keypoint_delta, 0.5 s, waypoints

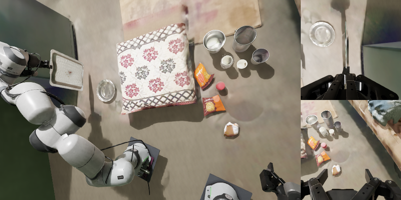R 216 627 -221, 16 89 43, 95 -2 -30, 88. L -966 715 215, -17 98 -5, -99 -17 -1, 3. Camera 961, -36 93 0, 93 36 0

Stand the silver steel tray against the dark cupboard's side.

L487533508498500505489499508
